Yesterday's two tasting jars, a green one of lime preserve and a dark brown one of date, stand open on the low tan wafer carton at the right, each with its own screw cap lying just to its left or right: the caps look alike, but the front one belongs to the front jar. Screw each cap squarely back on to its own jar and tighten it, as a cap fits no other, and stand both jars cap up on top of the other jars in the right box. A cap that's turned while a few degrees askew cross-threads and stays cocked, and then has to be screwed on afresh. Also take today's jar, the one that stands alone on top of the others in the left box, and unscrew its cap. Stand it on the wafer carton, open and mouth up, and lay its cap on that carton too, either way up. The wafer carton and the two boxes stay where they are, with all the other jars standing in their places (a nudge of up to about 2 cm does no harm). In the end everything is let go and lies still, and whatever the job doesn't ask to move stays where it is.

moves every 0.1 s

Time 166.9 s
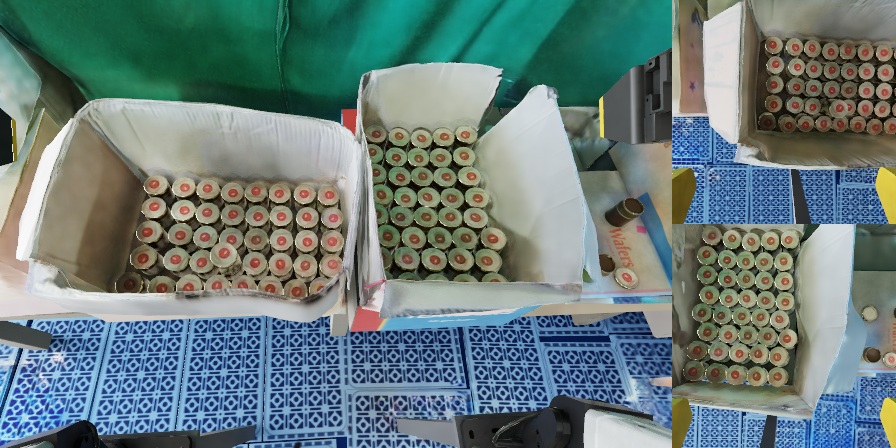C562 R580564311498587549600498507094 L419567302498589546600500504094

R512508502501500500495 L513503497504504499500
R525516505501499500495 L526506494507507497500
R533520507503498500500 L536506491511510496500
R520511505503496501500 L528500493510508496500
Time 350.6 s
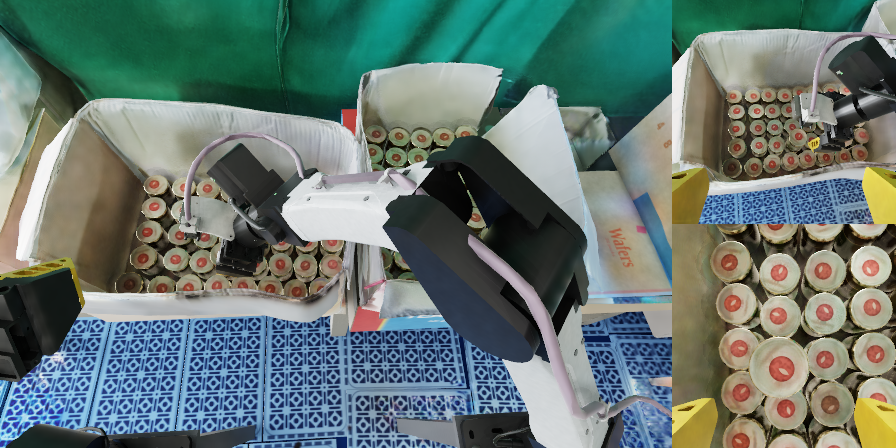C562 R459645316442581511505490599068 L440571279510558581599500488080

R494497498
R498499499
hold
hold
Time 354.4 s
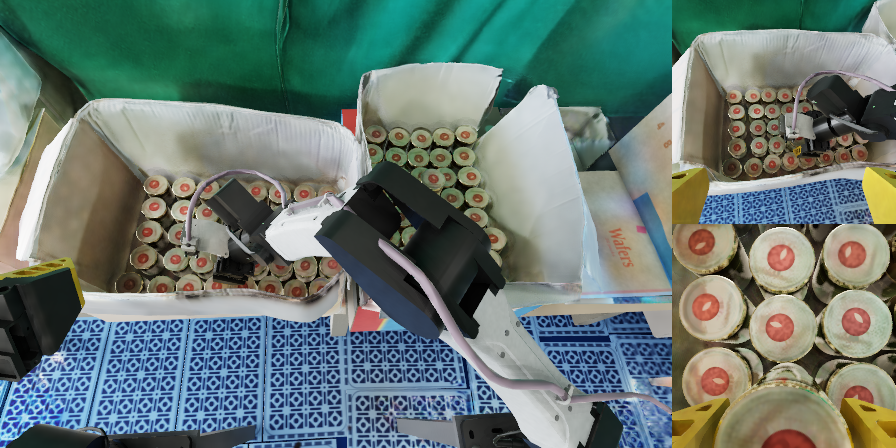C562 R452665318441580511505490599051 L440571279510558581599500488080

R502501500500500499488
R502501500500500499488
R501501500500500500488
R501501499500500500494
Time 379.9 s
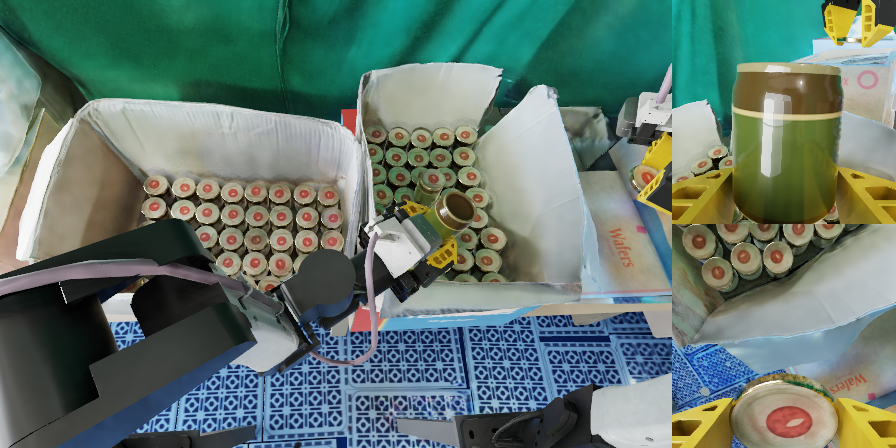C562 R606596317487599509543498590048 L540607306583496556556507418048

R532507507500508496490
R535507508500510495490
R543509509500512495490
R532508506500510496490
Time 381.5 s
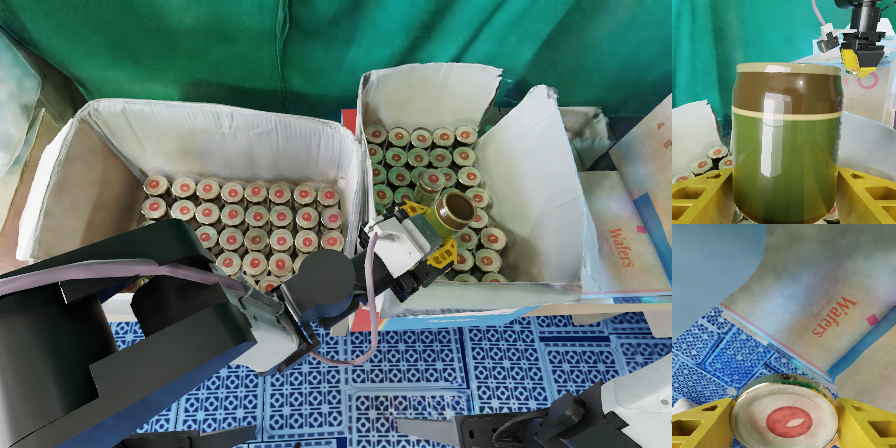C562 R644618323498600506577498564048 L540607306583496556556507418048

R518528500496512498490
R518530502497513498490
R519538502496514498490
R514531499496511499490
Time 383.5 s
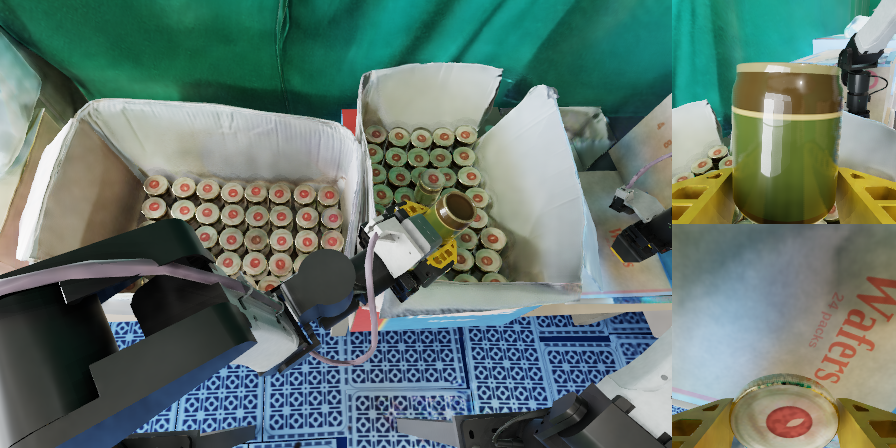C562 R656669324500600500591500541048 L540607306583496556556507418048

R493531488496502502490
R494526491497501501490
R494523492497501500490
R494521491497501501490
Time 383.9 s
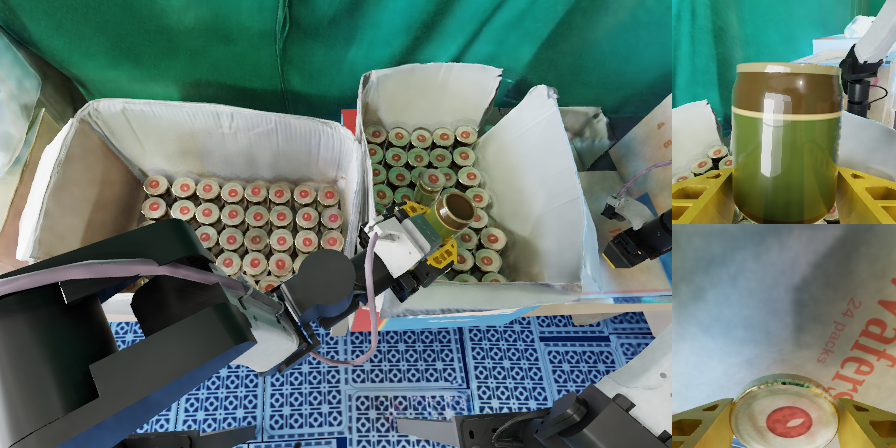C562 R656675324500600500591500541048 L540607306583496556556507418048

R493520491496501501490
R494518491496501501490
R495517493497501500490
R497516494
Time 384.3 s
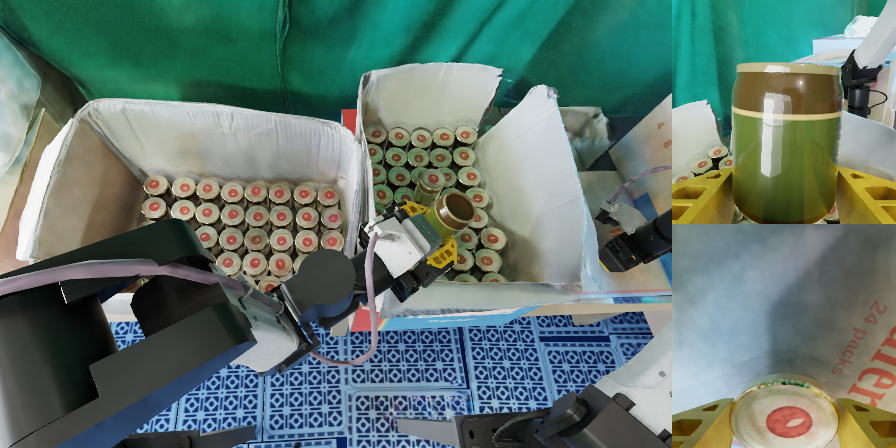C562 R656678323499600499591501541048 L540607306583496556556507418048

R497516494
R496514493497501500490
R495512493497501500490
R496509494
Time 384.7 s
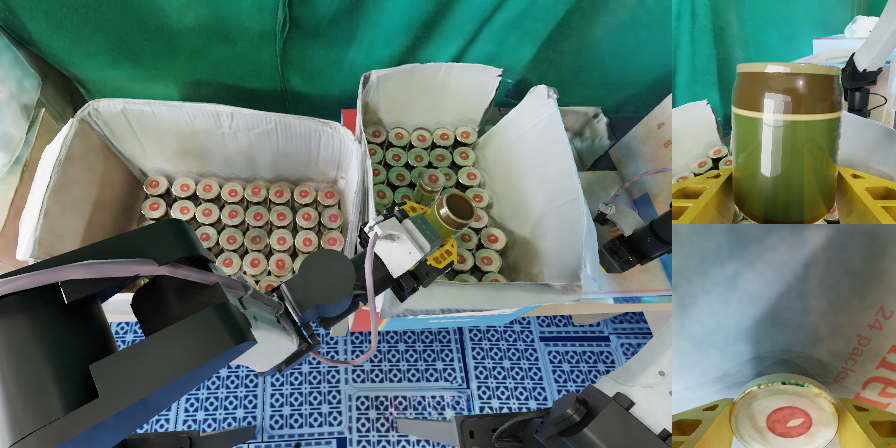C562 R656680323499600499591501541048 L540607306583496556556507418048

R497508494
R497508494
R497508494
R496508494
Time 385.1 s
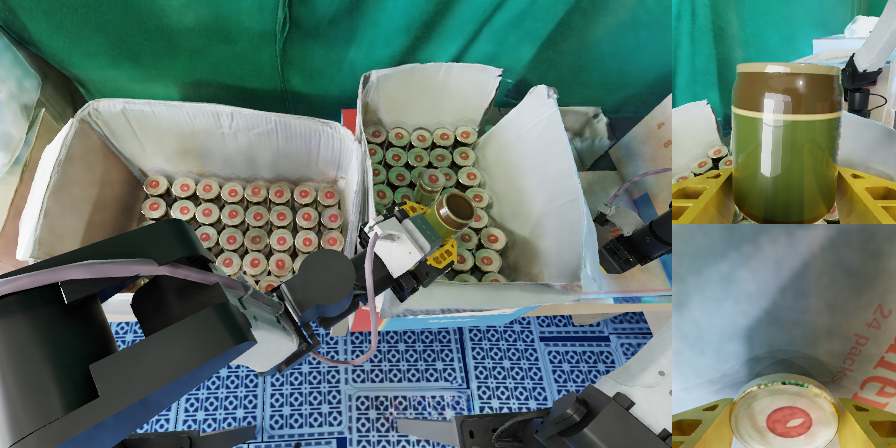C562 R656680322500600499591501541048 L540607306583496556556507418048

R495507495
R496504497
R498501499
hold
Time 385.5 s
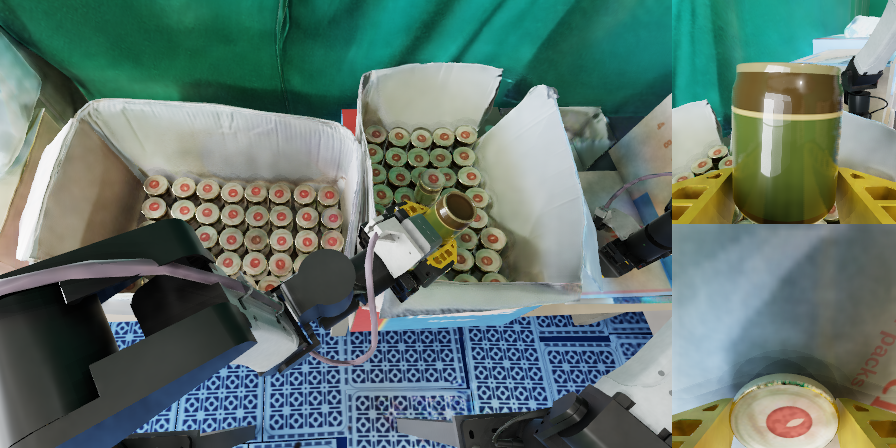C562 R655682321499600497591502540048 L540607306583496556556507418048

hold
hold
R500499501500500500520
R500499501500500500520
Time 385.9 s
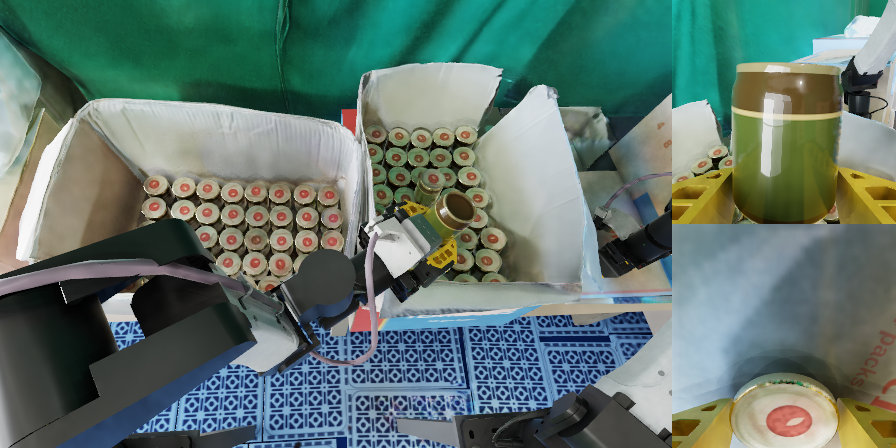C562 R655682321499600497592502540057 L540607306583496556556507418048

R500499500500500500517
hold
hold
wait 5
R505490505
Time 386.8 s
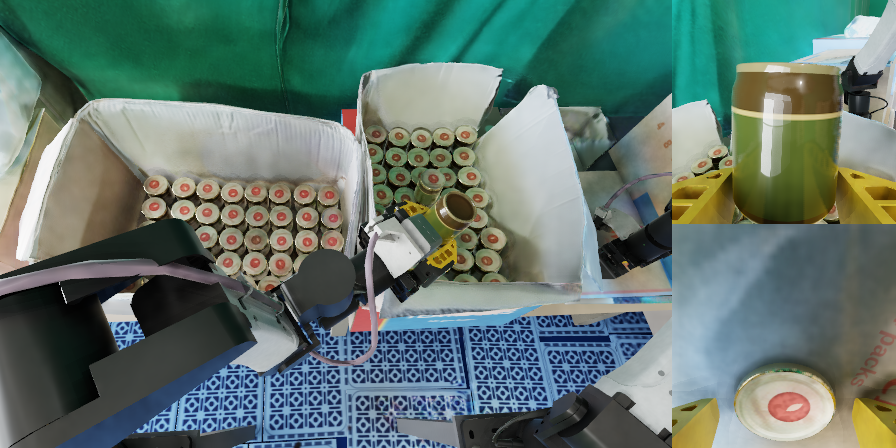C562 R655682321499600497592502540066 L540607306583496556556507418048

R509480509
R511471511
R512467511503500498500
R506453506503500498500
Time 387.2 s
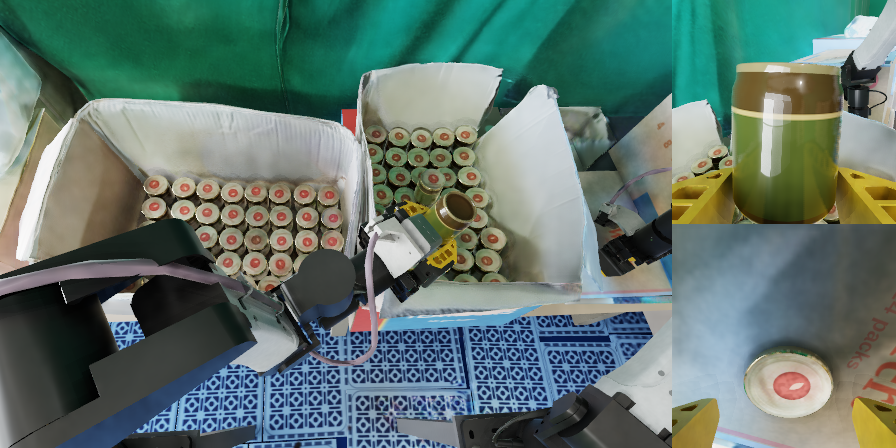C562 R654678320496600493591507540066 L540607306583496556556507418048

R507433509504500496500
R508414513506500495500
R509431513506500495500
R507434512506500495500
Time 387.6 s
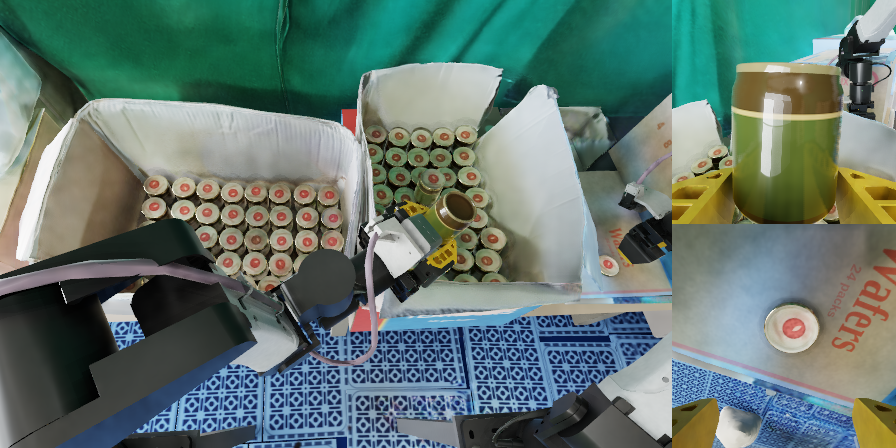C562 R655660320496600494592506540066 L540607306583496556556507418048

R501433509507497498500
R497419510510495499500
R503431516512495497500
R500428518517492498500
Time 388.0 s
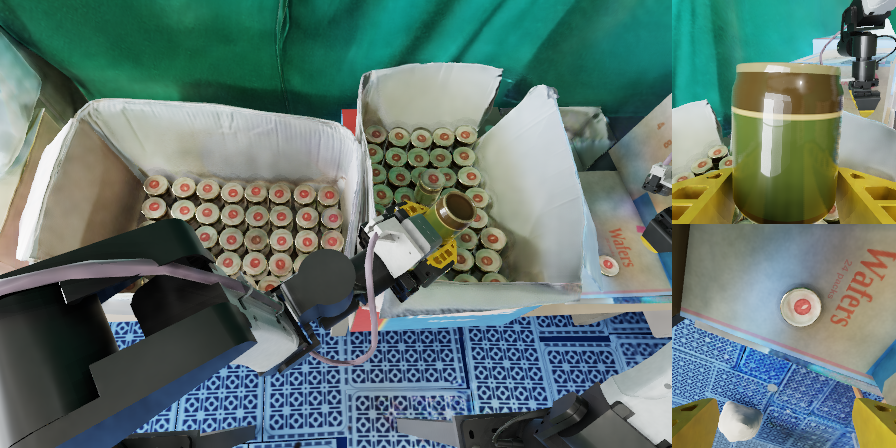C562 R653643320495600496591506542066 L540607306583496556556507418048

R491428513518488502500
R480424510520484505500
R477421511523481506500
R470425507524480508500
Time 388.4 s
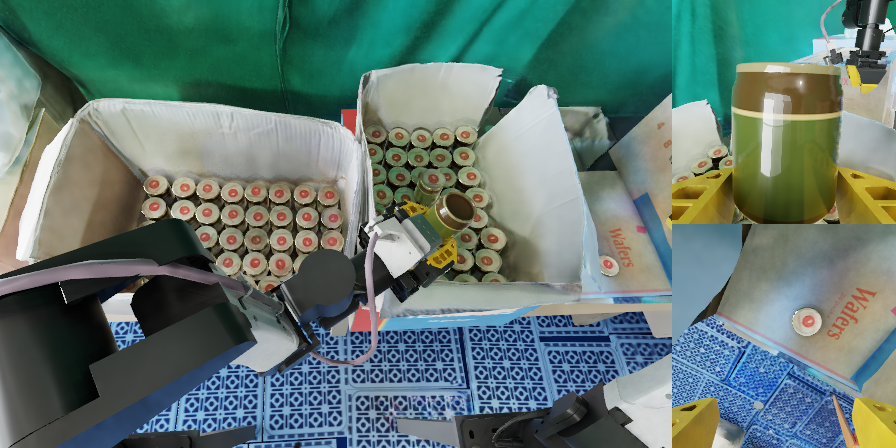C562 R647625321488599509584505554066 L540607306583496556556507418048

R463431504523480510500
R453437502522480511500
R444443500521480513500
R444454499518482512500
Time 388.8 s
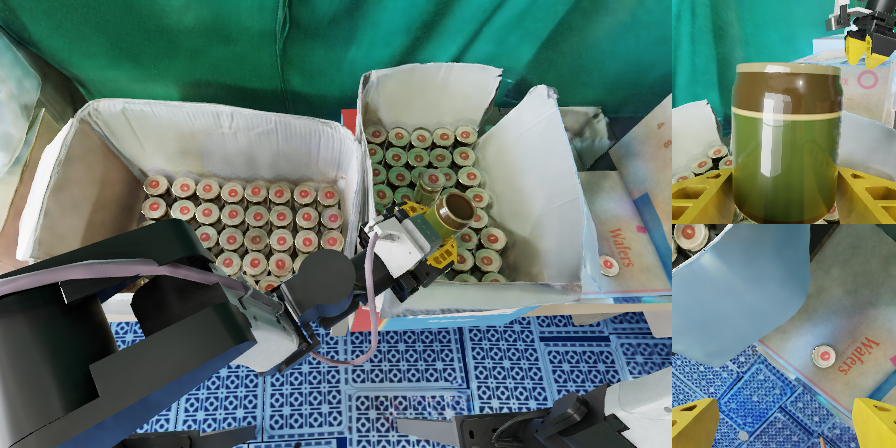C562 R634609319474594521573505568066 L540607306583496556556507418048

R448463499516485511500
R449469500513487510500
R461476502511490507500
R461478501510491507500
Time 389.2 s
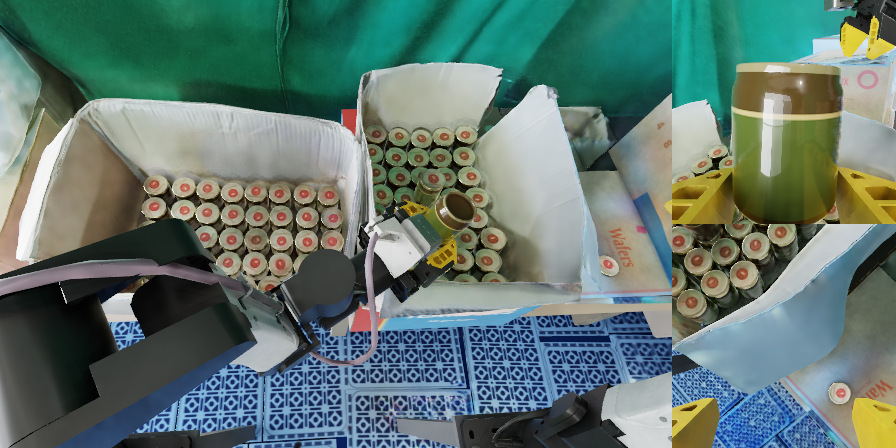C562 R621603318463590524565506576066 L540607306583496556556507418048

R457479498508491508500
R450478496508490509500
R462479499508493507500
R462480498508493507500
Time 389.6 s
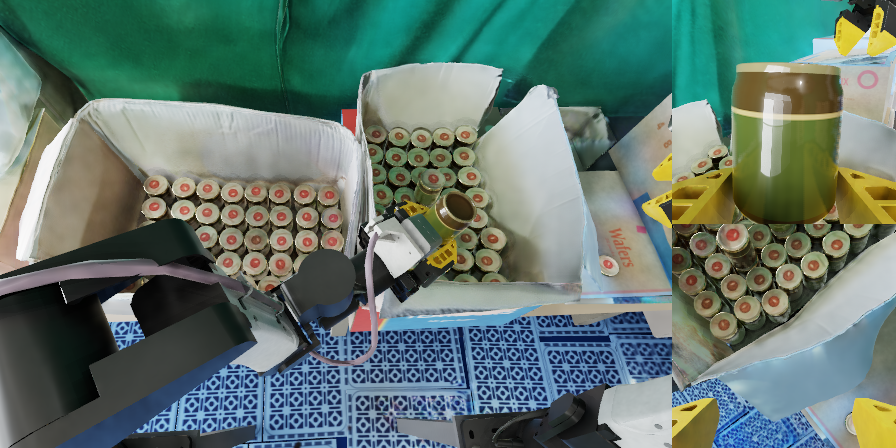C562 R610601316455586523558509581066 L540607306583496556556507418048

R458482496507493508500
R450481494507492509500
R461482497507494507500
R461482497507494508500
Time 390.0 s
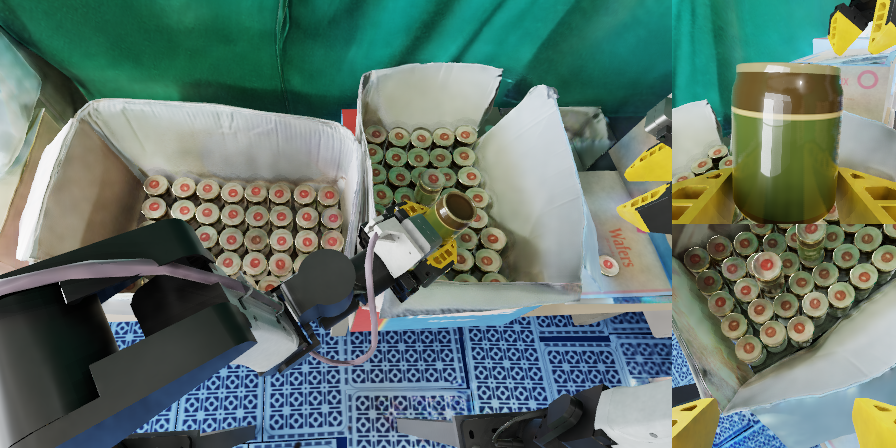C562 R598599314448583522552511585066 L540607306583496556556507418048

R458483495506494509500
R450482493506493511500
R462482496506495508500
R462482496506495509500
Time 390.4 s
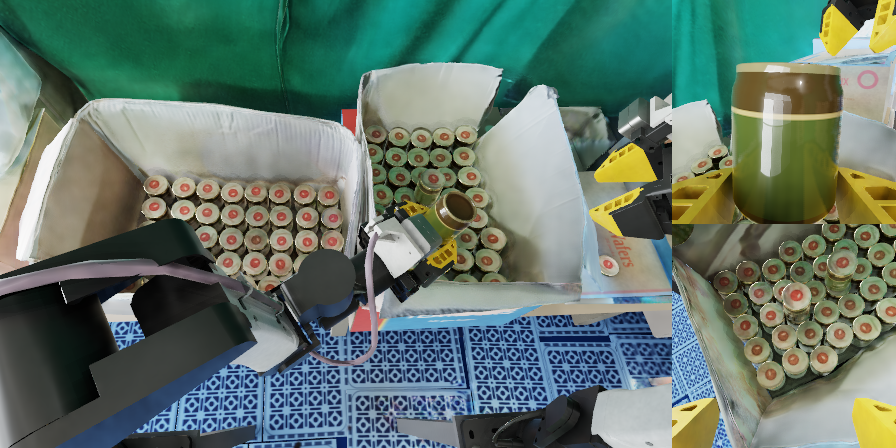C562 R587597312441579519545513588066 L540607306583496556556507418048

R458484494505495510500
R450483492505494511500
R462483495505496509500
R463483496505497509500
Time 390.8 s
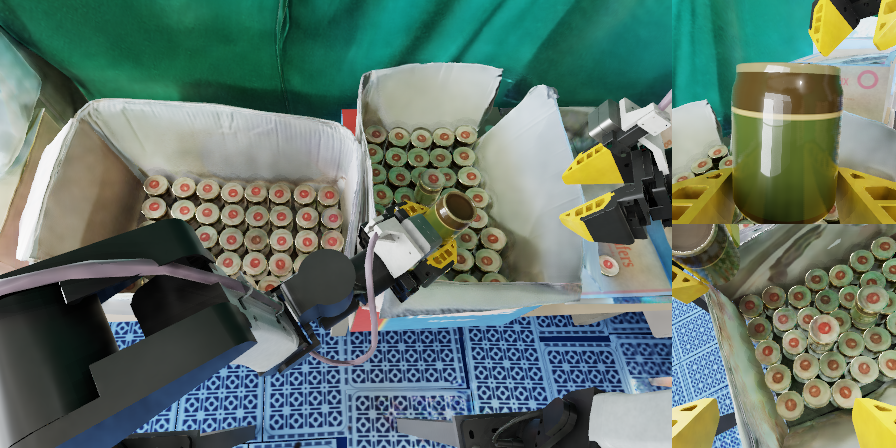C562 R575595310435574515538515591066 L540607306583496556556507418048

R459484495504496510500
R454484493504495511500
R464484496505497510500
R469485497505499509500
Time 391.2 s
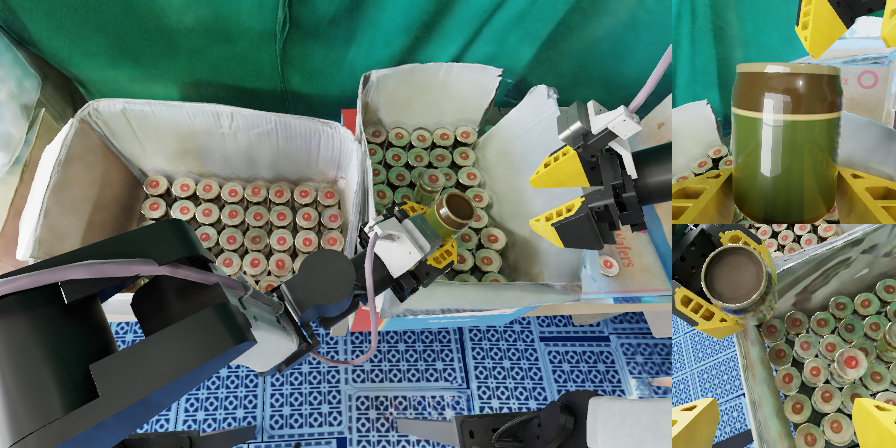C562 R563594307429570511531517593066 L540607306583496556556507418048

R471486497504499509500
R472485496503498509500
R475485497503498508500
R479487498504499507500
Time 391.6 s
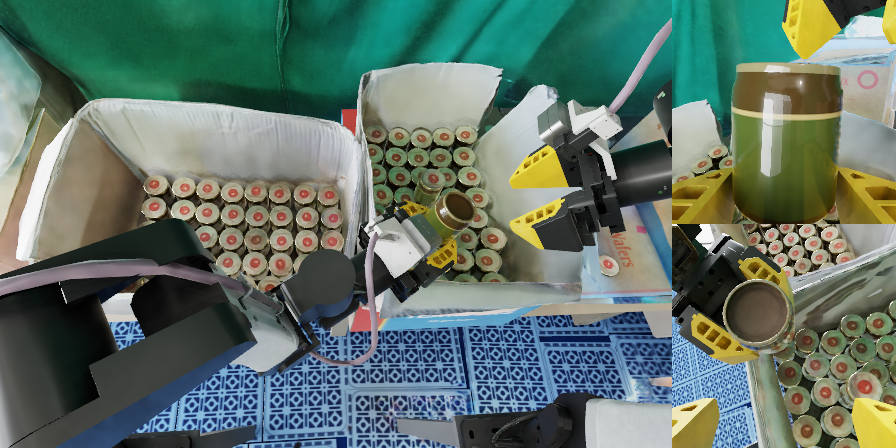C562 R557593306426566509528518594066 L540607306583496556556507418048

R482488498504499507500
R484488498504500506500
R484488498504499506500
R484487497503499506500
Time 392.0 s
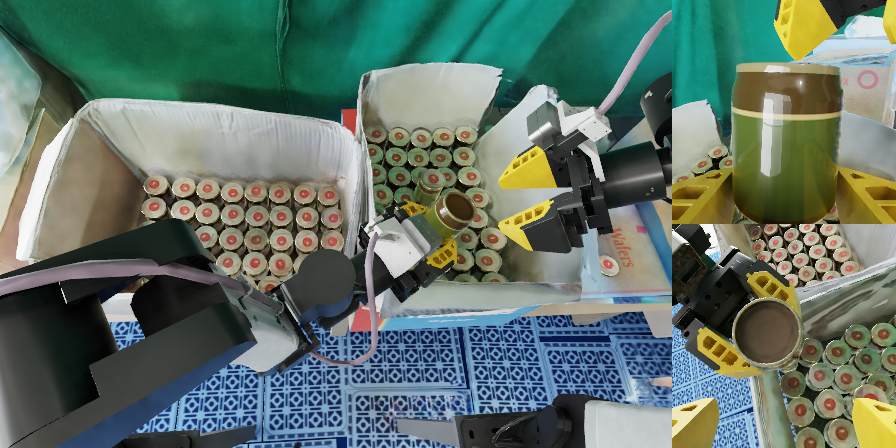C562 R553593306424565509526518595066 L540607306583496556556507418048

R484487498503499506500
R487489499503500506500
R490489499503500505500
R492489499503500505500
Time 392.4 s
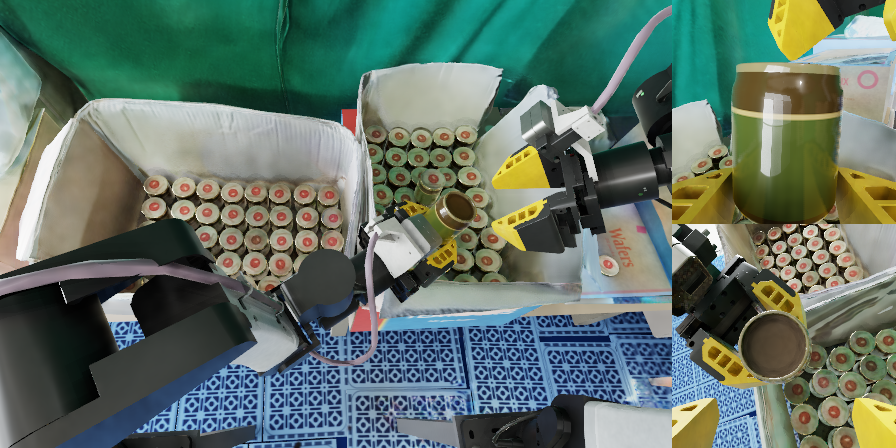C562 R551592305423563508526519595066 L540607306583496556556507418048

R493489499504500504500
R493489499504500504500
R493490499504500504500
R495492499503499504500
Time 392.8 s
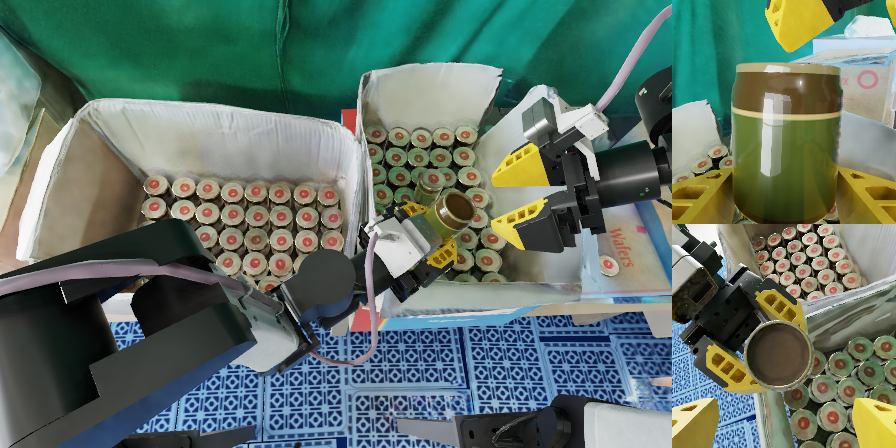C562 R550590305422562510526517595066 L540607306583496556556507418048

R497495500
R498498500
hold
hold
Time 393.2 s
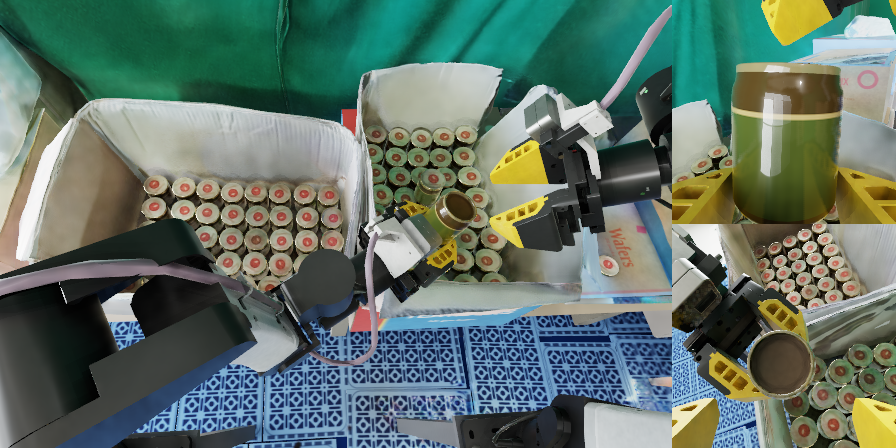C562 R550590305421560510525517595066 L540607306583496556556507418048

hold
hold
R490504501
R481507502
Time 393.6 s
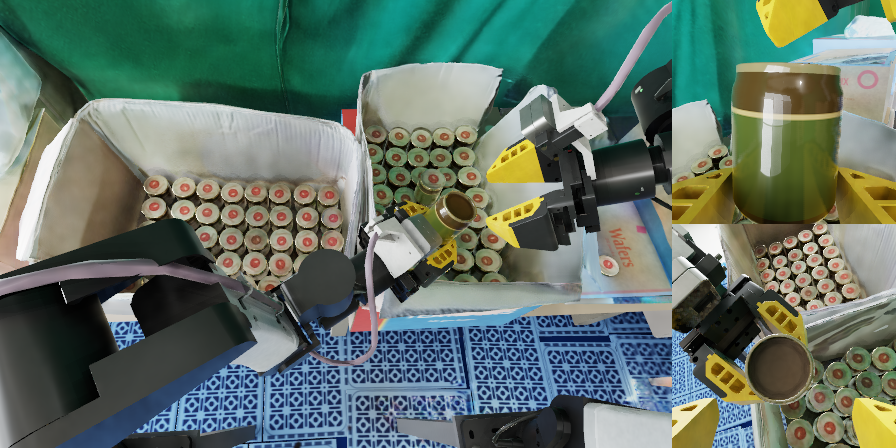C562 R548590306421560510523514596066 L540607306583496556556507418048

R483506499
R486507498495504500500
R488509499496504500500
R488510498495504500500
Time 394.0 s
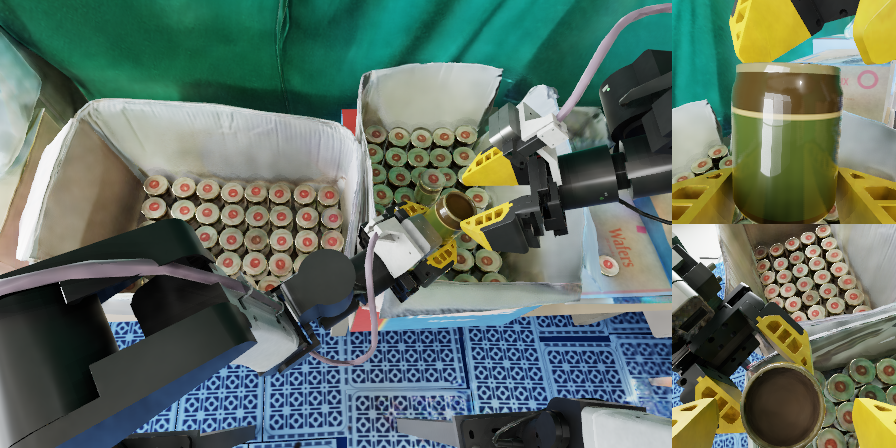C562 R542593306420560510522513597066 L540607306583496556556507418048

R492510498495503500500
R495510498496503499500
R497509499497503499500
R498509499497503499500
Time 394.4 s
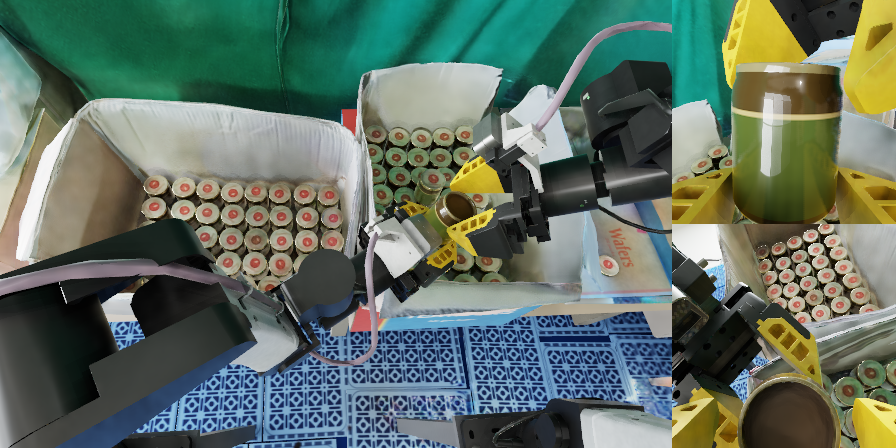C562 R540596306420560509523515596066 L540607306583496556556507418048

R499508499498503499500
R499508499498502499500
R499508499
R500506500
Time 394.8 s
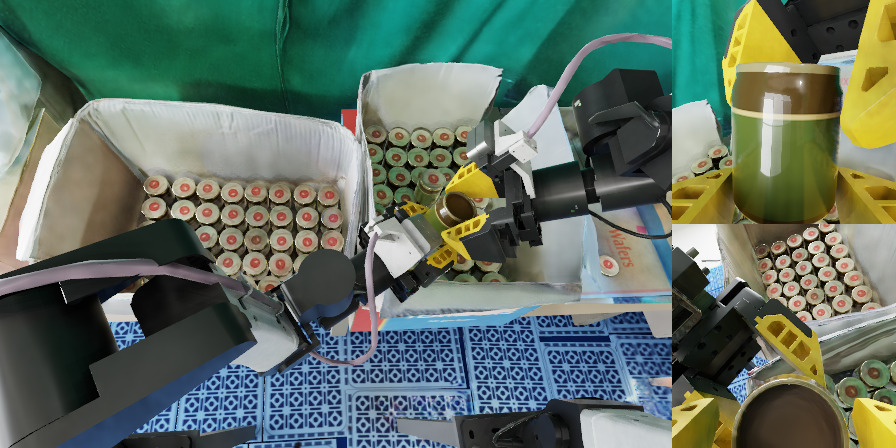C562 R539598305420559509523516596066 L540607306583496556556507418048

R501504500
R502502500499502499494
R502502500499502499494
R502502500499502499495
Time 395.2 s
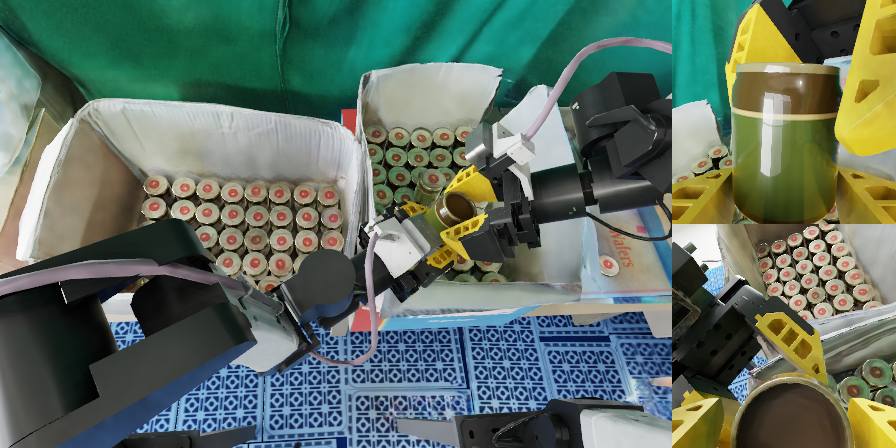C562 R539599305420559509524517596061 L540607306583496556556507418048

hold
hold
hold
hold
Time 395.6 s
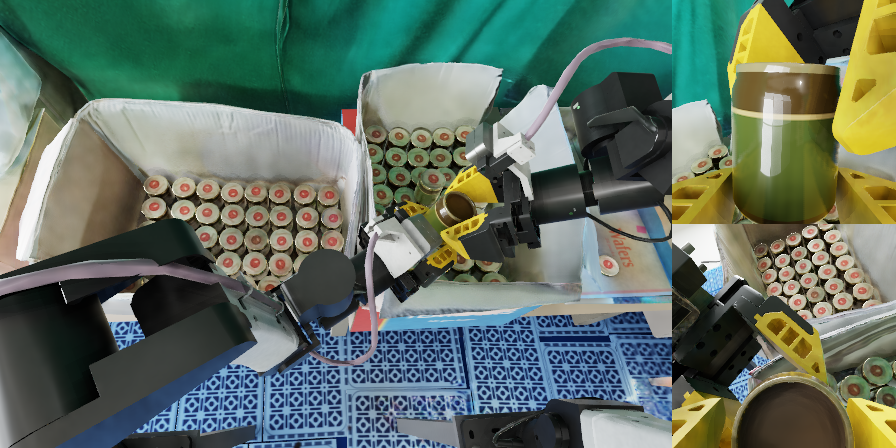C562 R539599305420560510525517595060 L540607306583496556556507418048

R501501501500500499494
R501500501500500499494
R501500501500500499488
R500500501500500500488
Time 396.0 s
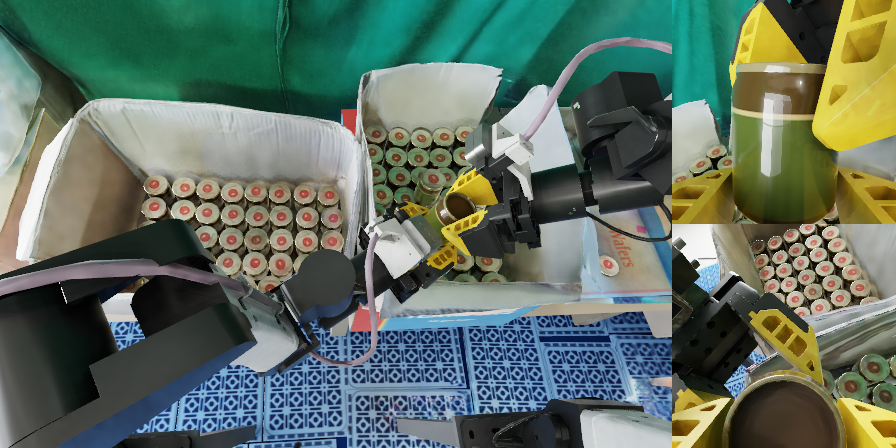C562 R539600306421561510525516595049 L540607306583496555556507417048

R499499500500500500488
R499498499500500501488
R499498499500500501494
R499498499500500501494
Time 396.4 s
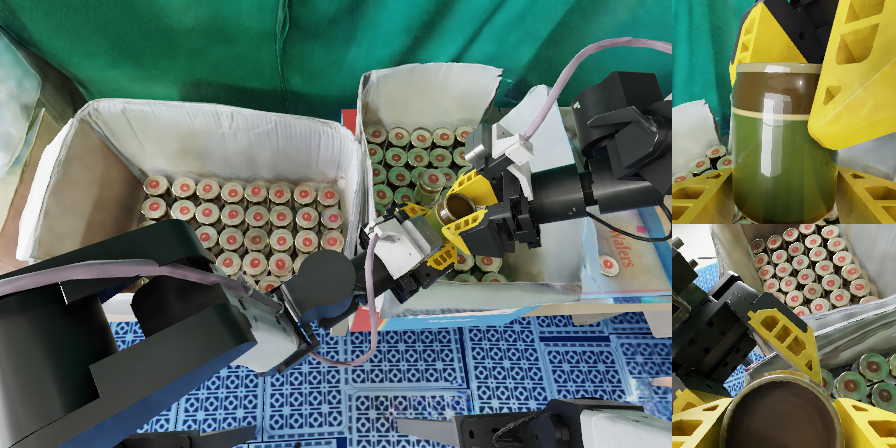C562 R539600306422561510525516595048 L540607306583496555556507417048

R499498499500500501494
R499498499500500501504
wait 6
L500500501500499500533
L500500501500499500533
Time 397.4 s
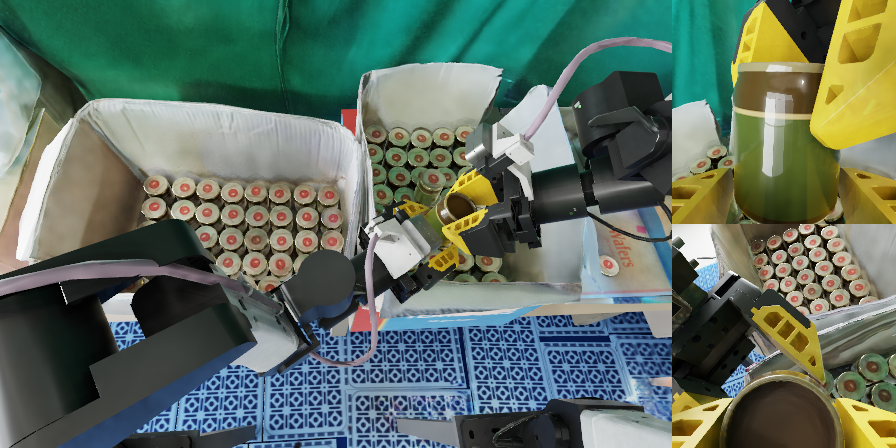C562 R539599306421561511525516595048 L540607306582496556557507418067

L500500501500500500526
hold
L502500498
L503500497
L503500497
L502500498
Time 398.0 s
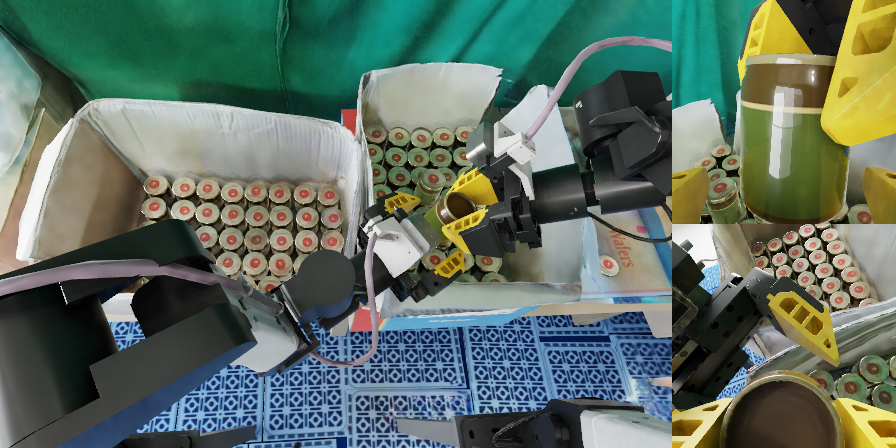C562 R539599305421560511525516595048 L539607307582496557557507418080

R512503509 L502500498
R525505517 L502500499
R526504522
R532499524507502498500
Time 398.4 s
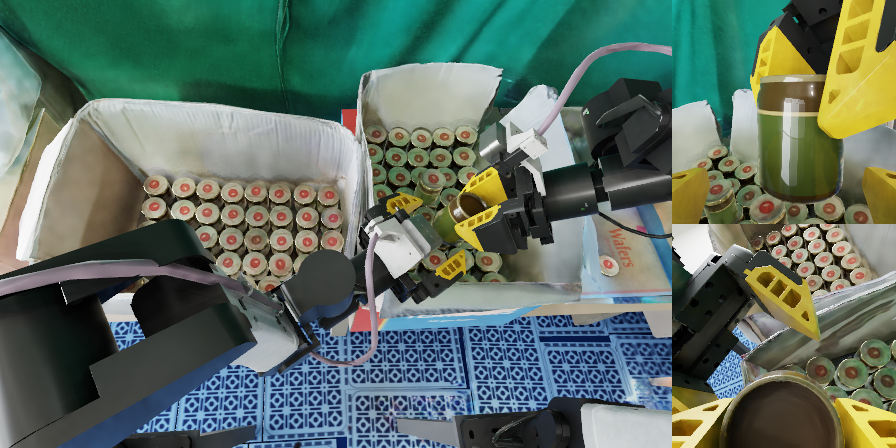C562 R545602307421560509527522594048 L540607306583496556556507417080

R536496520507504497500
R541496520506506497500
R544498519505507496500
R546500516505508494500
